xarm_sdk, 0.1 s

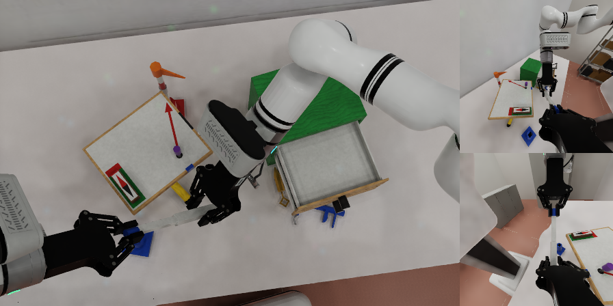R 284 34 198, -38 61 -70, 92 36 -18, 26. L 264 131 282, 14 -71 -69, -92 -36 18, 12. Camera 171 13 935, 25 -6 -97, -23 -97 0
right.set_servo_cartesian([284.3, 34.4, 198.0, -165.7, -43.6, 101.5])
right.set_gripper_position(355)
left.set_servo_cartesian([263.5, 130.7, 282.0, 165.7, -44.5, -58.5])
left.set_gripper_position(161)

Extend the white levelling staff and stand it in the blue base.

right.set_servo_cartesian([283.7, 37.3, 200.1, -165.8, -44.3, 101.6])
right.set_gripper_position(373)
left.set_servo_cartesian([263.5, 130.7, 282.0, 165.6, -44.5, -58.5])
left.set_gripper_position(0)
